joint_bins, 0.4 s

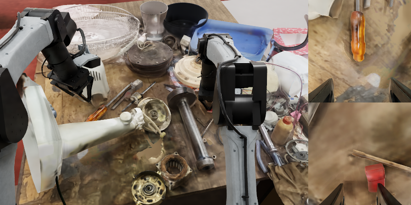R joints -2 146 128 -73 7 104, 487 -269 20, -2 -12 -99, -96 28 -2, 35. L joints -8 127 122 -82 9 25, 432 140 138, 3 -16 -99, -56 -82 12, 60. Camera -99 -53 681, 67 -3 -74, -4 -100 0

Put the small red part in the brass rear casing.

129 128 130 126 128 129 93 128 128 128 128 128 128 156
